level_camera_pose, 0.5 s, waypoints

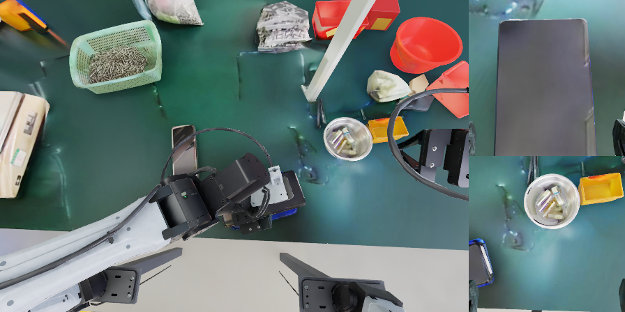R 302 311 113, -1 88 47, 100 1 0, 98. L 50 502 72, 55 82 15, 26 1 -97, 97. Camera 619, -2 95 32, 100 2 0
R575578278499588547600501500098 L513626268555582515526501403097

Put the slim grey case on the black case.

L484626287539580545578497438098
